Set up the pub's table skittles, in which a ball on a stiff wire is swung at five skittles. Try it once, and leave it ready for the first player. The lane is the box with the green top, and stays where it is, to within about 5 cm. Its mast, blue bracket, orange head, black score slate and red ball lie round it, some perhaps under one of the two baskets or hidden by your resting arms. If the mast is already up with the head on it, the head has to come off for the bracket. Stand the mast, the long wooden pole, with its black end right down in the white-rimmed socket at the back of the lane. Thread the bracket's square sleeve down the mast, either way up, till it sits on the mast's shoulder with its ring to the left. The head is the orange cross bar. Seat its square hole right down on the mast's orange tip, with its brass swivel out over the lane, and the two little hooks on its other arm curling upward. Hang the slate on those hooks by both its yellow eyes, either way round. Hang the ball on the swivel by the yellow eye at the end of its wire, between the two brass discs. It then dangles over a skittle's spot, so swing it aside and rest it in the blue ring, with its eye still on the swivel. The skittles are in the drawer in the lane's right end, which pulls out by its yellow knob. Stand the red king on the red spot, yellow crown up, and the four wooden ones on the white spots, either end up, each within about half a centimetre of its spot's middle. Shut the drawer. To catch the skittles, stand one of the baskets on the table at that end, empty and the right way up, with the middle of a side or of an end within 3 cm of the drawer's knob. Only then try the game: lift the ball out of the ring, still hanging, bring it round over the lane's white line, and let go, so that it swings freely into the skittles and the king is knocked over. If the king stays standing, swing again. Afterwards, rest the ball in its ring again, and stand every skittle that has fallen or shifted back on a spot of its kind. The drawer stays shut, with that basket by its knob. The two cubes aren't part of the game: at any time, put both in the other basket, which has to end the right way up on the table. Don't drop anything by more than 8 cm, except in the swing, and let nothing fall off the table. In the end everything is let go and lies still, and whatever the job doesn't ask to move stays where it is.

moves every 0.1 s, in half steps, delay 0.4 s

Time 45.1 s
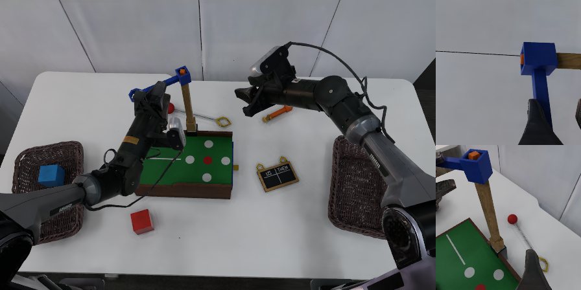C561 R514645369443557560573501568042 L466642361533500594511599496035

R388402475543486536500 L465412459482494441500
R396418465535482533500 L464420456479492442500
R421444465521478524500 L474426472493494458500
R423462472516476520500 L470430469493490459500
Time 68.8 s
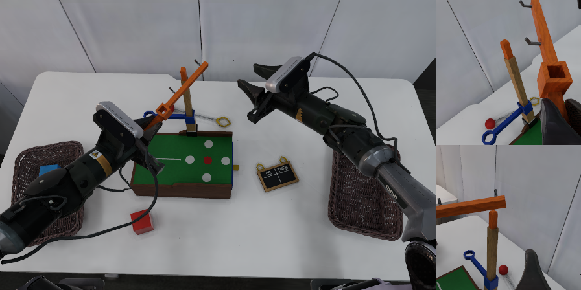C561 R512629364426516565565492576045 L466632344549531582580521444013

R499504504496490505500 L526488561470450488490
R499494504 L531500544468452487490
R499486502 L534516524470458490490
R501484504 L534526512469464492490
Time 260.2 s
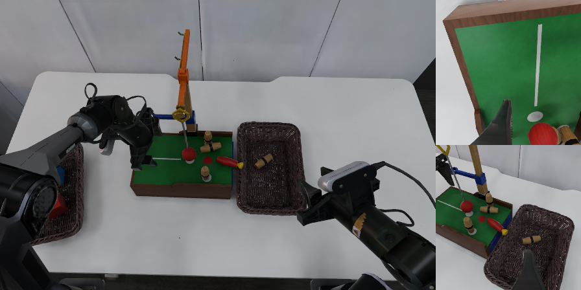C561 R544644310465553577591500541049 L456688349525596509511488599079

hold
hold
hold
hold
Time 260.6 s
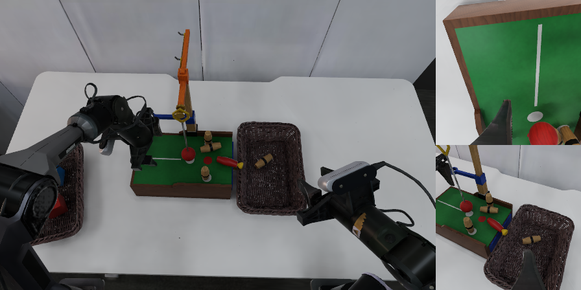C561 R544644310465553577591500541049 L456688349525596509511488599079

hold
hold
hold
hold
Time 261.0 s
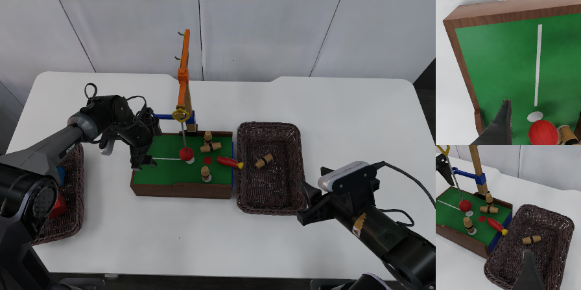C561 R544644310465553577591500541049 L456688349525596509511488599079

L495478496
L492454493499500497500
L507462479492498480500
L525474469485496463500
L544492469483492450493
L553502469481488443493
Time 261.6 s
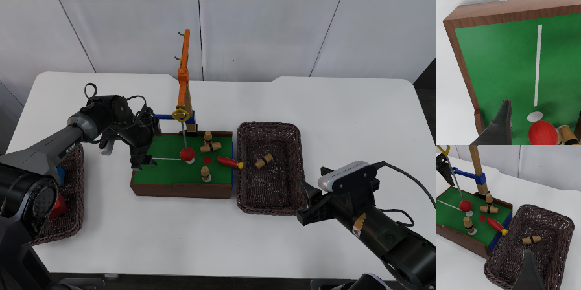C561 R544644310465553577591500541049 L455687349525596509511488599079

L548498483487484445494
L540496495490480448500
L527496507496478456500
L518494515498478463500
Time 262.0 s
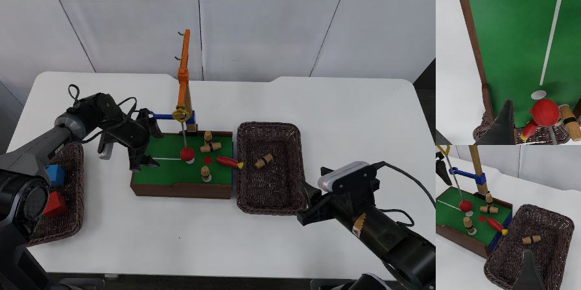C561 R544644310465553577591500541049 L460684345547588503504494600073

L511494517501482473500
L508494515501484479500
L504498508500490487500
L503500503500496494500
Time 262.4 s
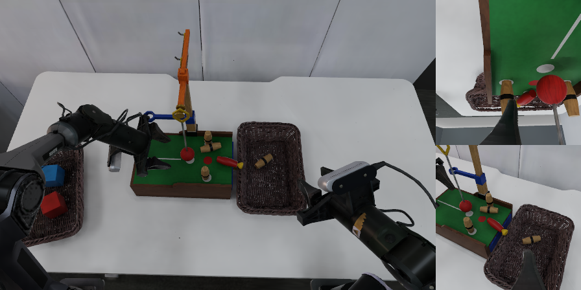C561 R544644310465553577591500541049 L465684344568573507491499600071

hold
hold
hold
L515512501
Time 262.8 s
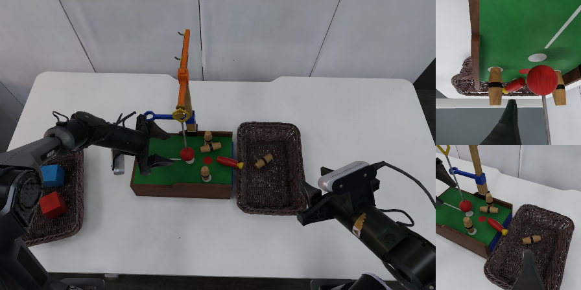C561 R544644310465553577591500541049 L466683346573567512484500599071

L530524504
L540534507
L545534505
L542526506
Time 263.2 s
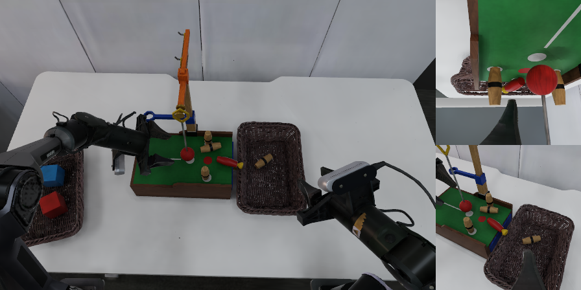C561 R544644310465553577591500541049 L466684347573567512484500599071

L530512506
L525508506
L523508508
L523508508
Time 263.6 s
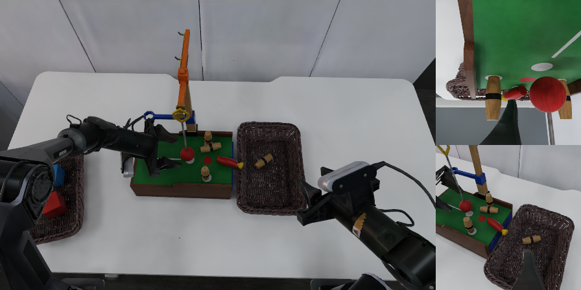C561 R544644310465553577591500541049 L472690347573567512483501599071

L521506505
L521504505
L521504505
L521506505
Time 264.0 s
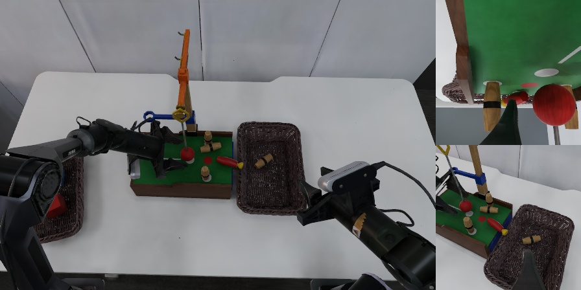C561 R544644310465553577591500541049 L475693348573567512483501599071

L519502506
L515498505
L511496504
L509494503
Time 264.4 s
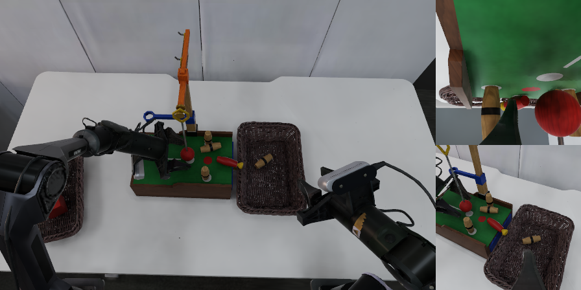C561 R544644310465553577591500541049 L477694348573567512483501599071

L508494503
L506496502501502498495
L504498501501502498495
L503498499500500500492
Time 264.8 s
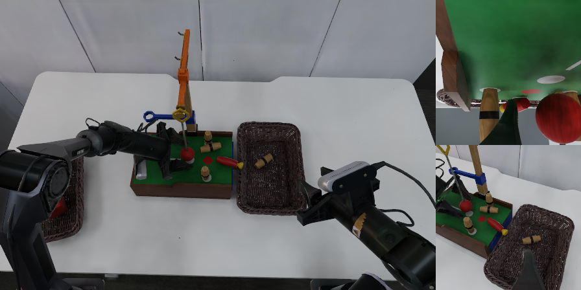C561 R544644310465553577591500541049 L478695348573567512483501599071

L503498497498500499492
L501498498498500499492
L501498498500500500492
L500498500500500500492
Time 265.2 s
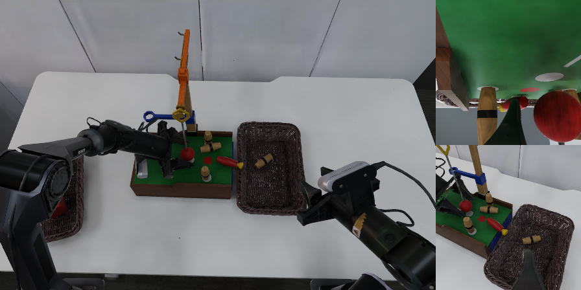C561 R544644310465553577591500541049 L478695349573567512483500599063

L500498500498500499492
L501498498498500499492
L501498498500500500492
L498500499500502500492
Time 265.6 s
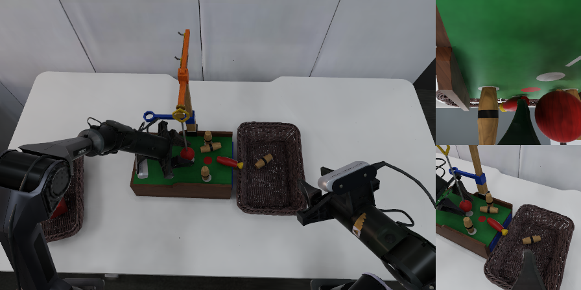C561 R544644310465553577591500541049 L478695349573567512484500599051

L499500497500502500492
L498500499500502500492
L498500499500500500495
L499500502500500500495
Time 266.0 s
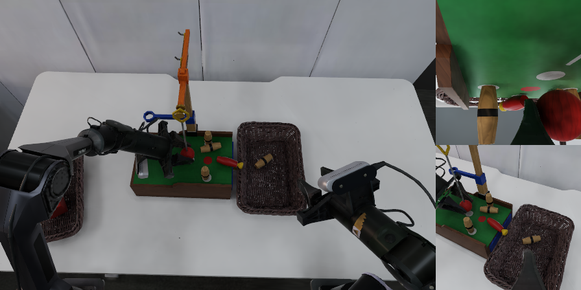C561 R544644310465553577591500541049 L479694349573567512483501599040

L499500502500500500506
hold
hold
hold
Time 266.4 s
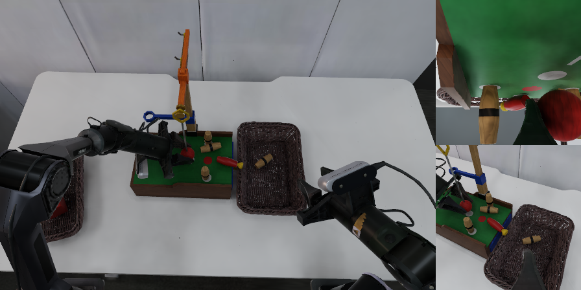C561 R544644310465553577591500541049 L479694349573567511484501599040

L479494506501500511490
L460490512501498522490
L444488517505498529490
L435486524510496533490
L432484527514496534490
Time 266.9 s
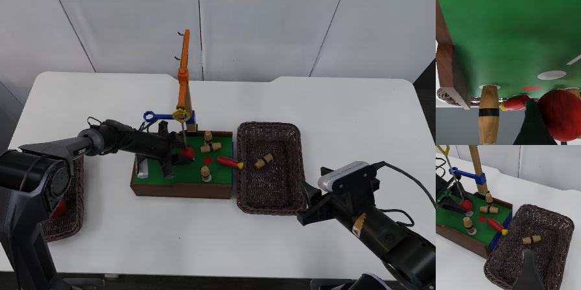C561 R544644310465553577591500541049 L478694349573568511485501599040

L432482527513498536490
L433478528513498536490
L433476528513498536490
L436470527514498534490
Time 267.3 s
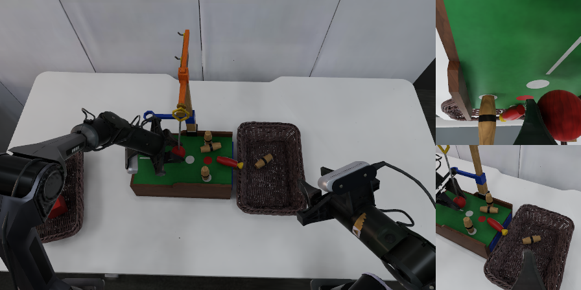C561 R544644310465553577591500541049 L469693350561579511486496599040

L439468524514500534490
L442464522514500534490
L442462521511502535490
L445458519511502535490
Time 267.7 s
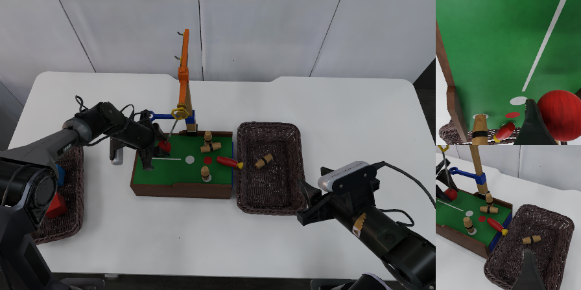C561 R544644310465553577591500541049 L459691353544589515489489599040

L447456518512502534490
L463458530518508529490
L473460543523514525490
L484458554526520522490
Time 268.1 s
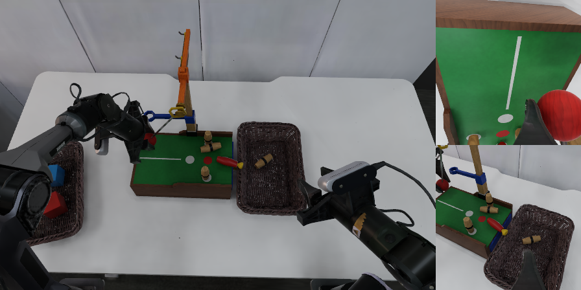C561 R544644310465553577591500541049 L449686357526595519493482598040

L489458557527522520490
L499464559527522513490
L509474556525522506490
L520486553524522498490
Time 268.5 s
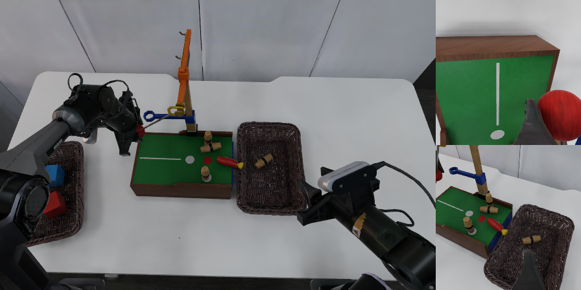C561 R544644310465553577591500541049 L443680361513596526501474597040

L528492549523520493490
L529496544521516488490
L530498537517512487490
L521502524511506487490
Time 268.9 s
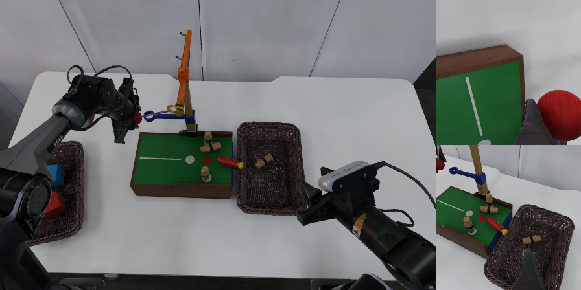C561 R544644310465553577591500541049 L443676369512593535514464592040

L516506514506500487490
L513508506504498489490
L510512501502496488490
L506510502503498492490
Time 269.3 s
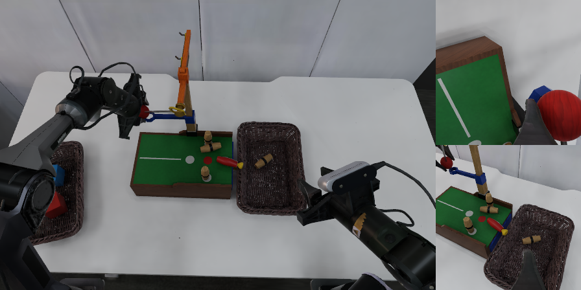C561 R544644310465553577591500541049 L448677373520590539518457588040

L503504505504498495490
L501504504
L501504504
L501504504503500499519
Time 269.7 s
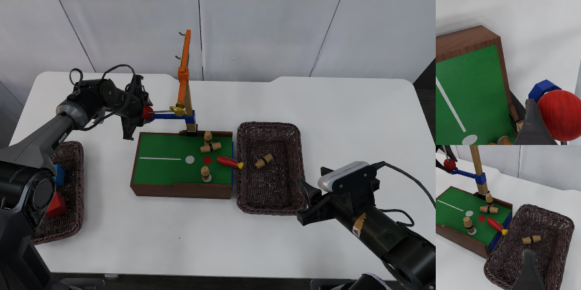C561 R544644310465553577591500541049 L450678373525588539515456589040

L501504504503500499519
L501502503503500499512
L499502504
hold
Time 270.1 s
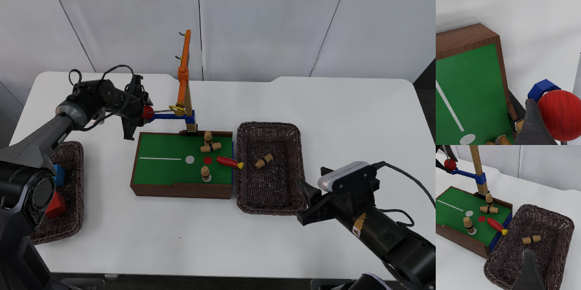C561 R544644310465553577591500541049 L450678373526588540514456588045

hold
hold
hold
hold
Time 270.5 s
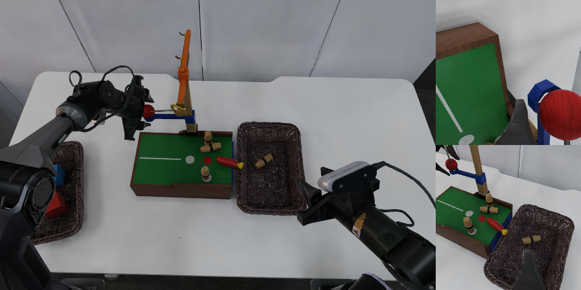C561 R544644310465553577591500541049 L450678374526587541514455588057

hold
L494478492
L491454484
L487430470501502503500
L484410459503506503500
L498420444514524513490
L511436430525540521490
L519462420530552529485
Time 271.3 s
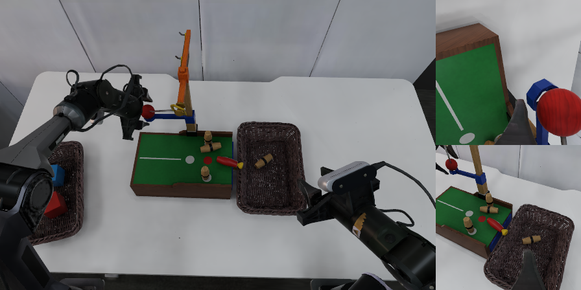C561 R544644310465553577591500541049 L449676373526587541514455588057

L525476420534558531490
L529488427538560532495
L529496434540560532500
L536506445540560532500
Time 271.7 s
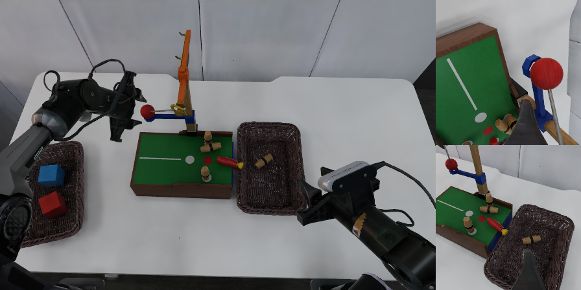C561 R544644310465553577591500541049 L449664362527585544532449580043

L537514453539560534500
L541522461539558534500
L542528464540558532500
L542528464542558533500
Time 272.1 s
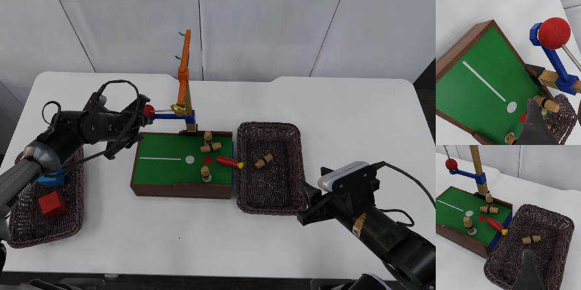C561 R544644310465553577591500541049 L454665350529581551563444553038

L543526462542558533500
L540522457542556531500
L539520454542558531500
L536518455544556532500
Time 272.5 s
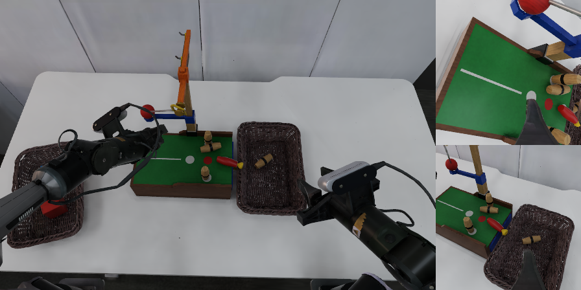C561 R544644310465553577591500541049 L460672343532577555586451518038

L537516460544556532500
L552508497545550530500
L566506529543544527500
L572506562533530520500
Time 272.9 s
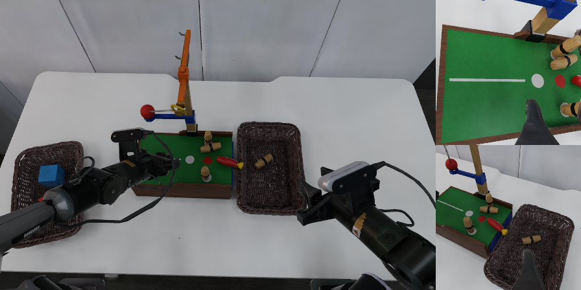C561 R544644310465553577591500541049 L465678335537571559593468481038

L574504582526520511500
L565502581520512505500
L556506572518508504500
L543506555513506505500
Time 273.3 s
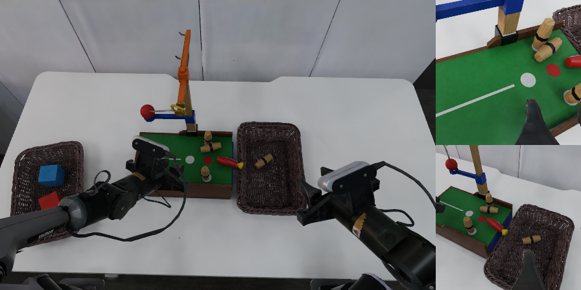C561 R544644310465553577591500541049 L473681337542565563587491452038

L536506544511506504500
L525500527506504500500
L516494514
L511490506
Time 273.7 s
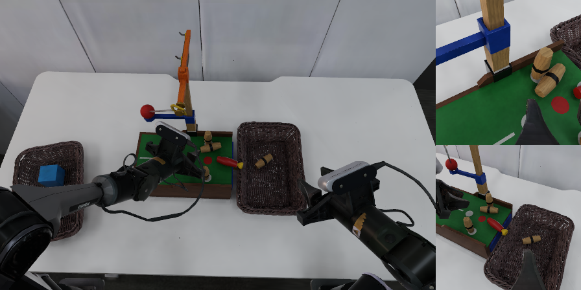C561 R544644310465553577591500541049 L482684349543561567585498447038

L509490505
L507492504
L508490503
L506492502
